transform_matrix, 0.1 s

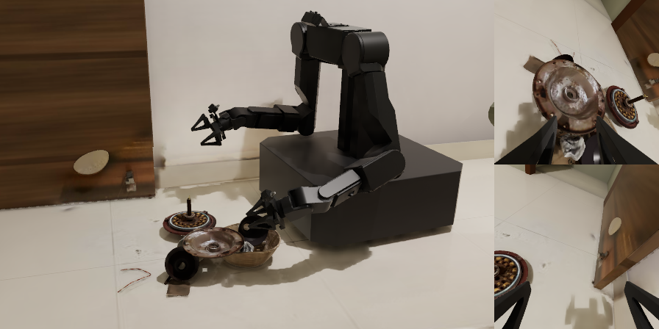R 444 -237 299, 93 -2 -36, 10 -95 31, 99. L 442 327 196, 81 -41 -42, -15 -83 53, 40. Camera 960 1679 902, -33 -88 -34, -94 35 0
right matrix: 0.344 0.103 0.933 0.444 0.325 -0.946 -0.016 -0.237 0.881 0.309 -0.359 0.299; gripper: 0.099
left matrix: 0.565 -0.151 0.811 0.442 0.368 -0.834 -0.412 0.327 0.739 0.531 -0.415 0.196; gripper: 0.040

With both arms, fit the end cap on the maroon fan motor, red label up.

left matrix: 0.621 -0.046 0.782 0.443 0.521 -0.721 -0.457 0.351 0.585 0.691 -0.424 0.180
